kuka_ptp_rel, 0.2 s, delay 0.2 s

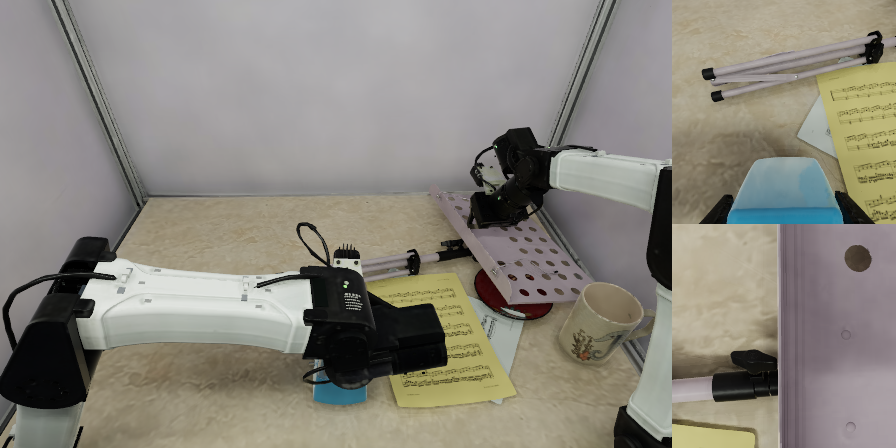R joints 11 109 86 -38 -4 2, 462 -298 132, 47 16 -87, 20 -98 -8, 35. L joints -83 119 105 -70 -51 -79, 183 1 182, 77 3 -63, 1 -100 -4, 53. Camera -181 6 666, 77 1 -64, 0 -100 -1

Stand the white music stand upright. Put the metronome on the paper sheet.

R: PTP_REL {A1 0.09, A2 0.94, A3 -0.09, A4 1.15, A5 0.14, A6 0.03}
R: GRIP(28.7)
L: PTP_REL {A1 0.11, A2 0.20, A3 0.10, A4 0.05, A5 0.32, A6 0.09}
L: GRIP(11.3)
